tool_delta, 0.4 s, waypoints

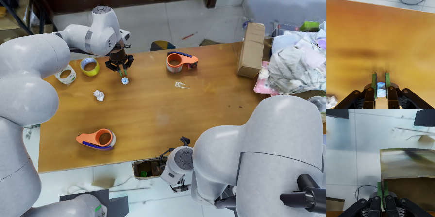R 47 998 83, -7 100 3, -97 -6 -25, 4. L -201 934 526, 6 98 -19, 96 0 29, 17. Camera 956, 0 94 33, 100 0 0

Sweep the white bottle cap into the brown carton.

R500499500501500501496 L455503510500502500499
